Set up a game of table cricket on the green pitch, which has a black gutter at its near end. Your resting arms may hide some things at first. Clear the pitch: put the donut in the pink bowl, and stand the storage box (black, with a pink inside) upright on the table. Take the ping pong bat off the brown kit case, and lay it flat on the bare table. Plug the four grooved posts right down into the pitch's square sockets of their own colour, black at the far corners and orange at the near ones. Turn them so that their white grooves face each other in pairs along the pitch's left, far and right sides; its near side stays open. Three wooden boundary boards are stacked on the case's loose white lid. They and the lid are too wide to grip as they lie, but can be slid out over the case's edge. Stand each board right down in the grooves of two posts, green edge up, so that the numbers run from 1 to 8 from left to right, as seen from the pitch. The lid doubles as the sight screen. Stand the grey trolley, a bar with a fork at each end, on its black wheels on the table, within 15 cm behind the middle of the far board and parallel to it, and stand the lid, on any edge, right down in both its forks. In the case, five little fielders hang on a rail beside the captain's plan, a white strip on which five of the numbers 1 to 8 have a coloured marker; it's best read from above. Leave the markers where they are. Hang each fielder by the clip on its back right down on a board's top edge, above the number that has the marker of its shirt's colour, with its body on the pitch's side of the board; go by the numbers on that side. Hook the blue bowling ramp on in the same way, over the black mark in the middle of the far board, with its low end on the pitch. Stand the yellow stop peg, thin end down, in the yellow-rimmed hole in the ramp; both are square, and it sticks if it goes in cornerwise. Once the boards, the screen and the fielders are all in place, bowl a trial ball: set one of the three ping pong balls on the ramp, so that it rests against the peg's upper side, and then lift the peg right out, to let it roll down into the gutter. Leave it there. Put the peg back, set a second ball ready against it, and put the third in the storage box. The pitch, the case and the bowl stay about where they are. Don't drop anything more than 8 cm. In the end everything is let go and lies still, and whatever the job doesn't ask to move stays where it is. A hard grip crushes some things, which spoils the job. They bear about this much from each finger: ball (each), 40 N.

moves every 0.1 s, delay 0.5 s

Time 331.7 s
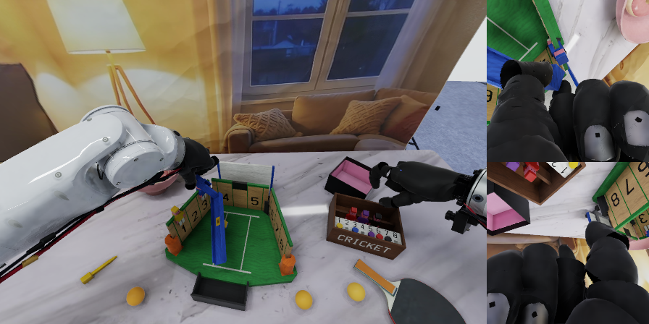C544 R574596322452587506490502400029e624533213 L473600339498600499524502597014e404560256

L524496508506499518490
L523497507506498518490
L523496507506497517490
L522497507506497517490
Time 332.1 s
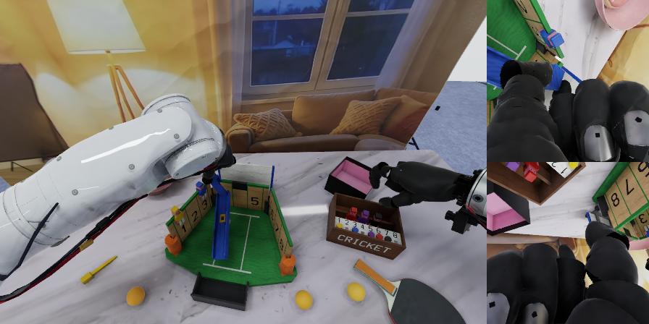C544 R574596322452587506490502400029e624533213 L482599343471596503527505596014e419557266

L522499507506497518490
L516508506504498512490
L509513504502499505490
L501514504
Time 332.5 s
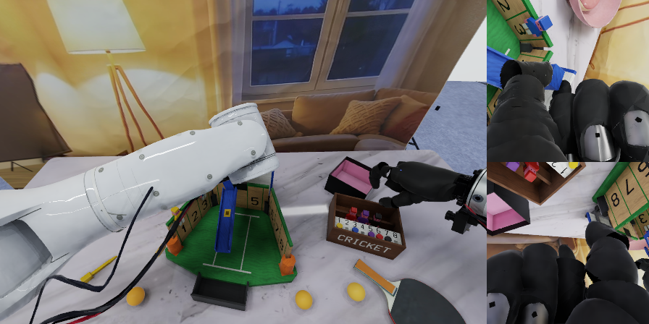C544 R574596322452587506490502400029e624533213 L490598346447584509523503597014e436554272

L502513502501500502490
L503510501
L503509501
L503507501500499501490
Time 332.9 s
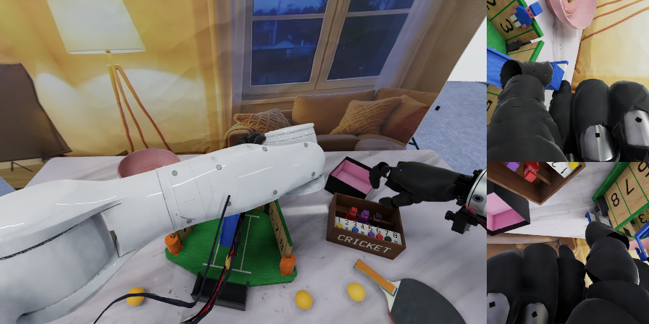C544 R574596322452587506490502400029e624533213 L496600348433573512519501598014e451552272

L502507501
L503507501501500501490
L502506501
L502504500
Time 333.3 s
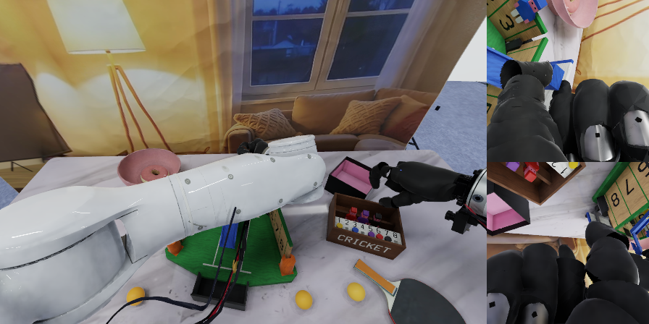C544 R574596322452587506490502400029e624533213 L497605349432572513520501598014e454554271

hold
hold
hold
hold
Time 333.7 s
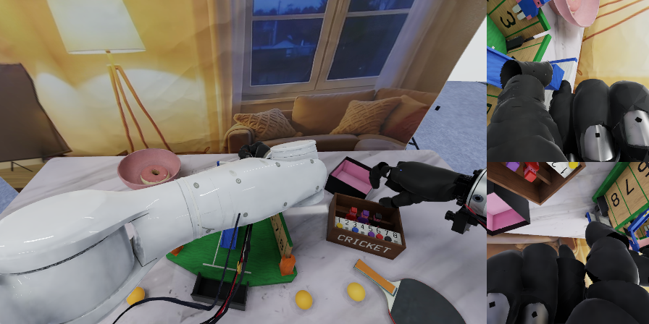C544 R574596322452587506490502400029e624533213 L497607350431571513519501598014e456554271

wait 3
L502501501
L504503503501501500490
L504504504
L502503502
hold
hold
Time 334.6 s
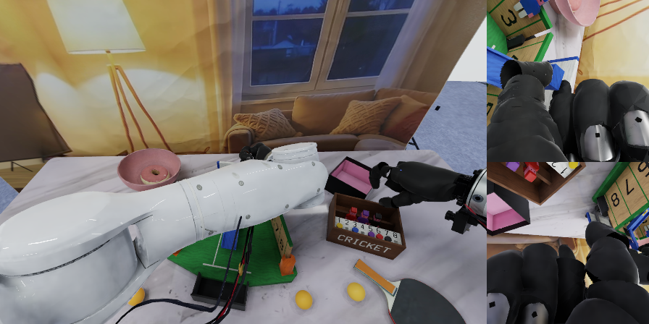C544 R574596322452587506490502400029e624533213 L498608350431571513519500598014e457554270

hold
hold
L500503501
L499506501501501500490
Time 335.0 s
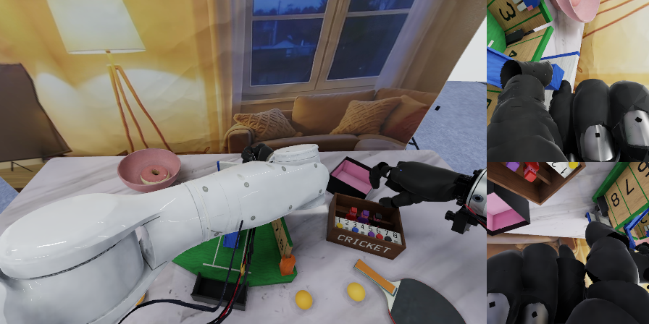C544 R574596322452587506490502400029e624533213 L499609351431571514520500598014e459555270

L499506500
L498507499
L498507500
L498507500
L499507500
L500507500
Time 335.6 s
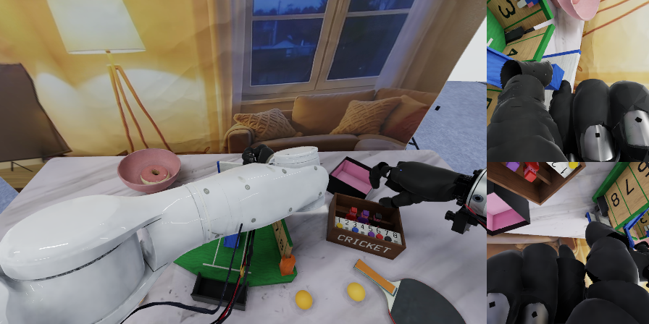C544 R574596322452587506490502400029e624533213 L499611351431571516521499598014e459555270

L500506500
L500503500
hold
hold
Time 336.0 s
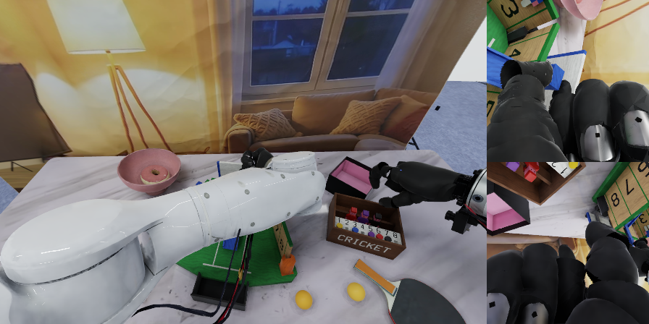C544 R574596322452587506490502400029e624533213 L498613351431571516521499598014e459556269

hold
hold
hold
L500500500
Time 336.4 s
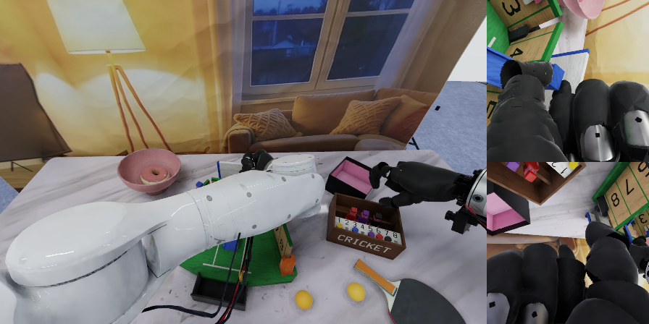C544 R574596322452587506490502400029e624533213 L498614351431571516521498598014e460557269

hold
hold
hold
L500500500500500500521
L500500500500500500521
L500500500500500500514
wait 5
